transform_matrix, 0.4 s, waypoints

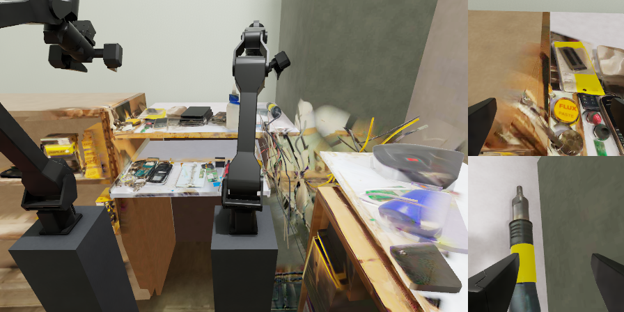R 574 -333 253, 61 -42 -67, -3 -86 51, 55. L 354 215 336, 79 1 -62, 3 -100 1, 86. Camera -431 -188 465, 88 0 -48, 0 -100 0
right matrix: 0.792 -0.025 0.610 0.574 0.294 -0.859 -0.418 -0.333 0.535 0.511 -0.673 0.253; gripper: 0.055
left matrix: 0.616 0.029 0.787 0.354 0.028 -0.999 0.015 0.215 0.787 0.013 -0.616 0.336; gripper: 0.086

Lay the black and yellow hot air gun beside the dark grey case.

right matrix: 0.849 0.063 0.524 0.595 0.343 -0.821 -0.457 -0.344 0.401 0.568 -0.719 0.172; gripper: 0.056
left matrix: 0.616 0.029 0.788 0.354 0.028 -1.000 0.015 0.215 0.788 0.013 -0.616 0.337
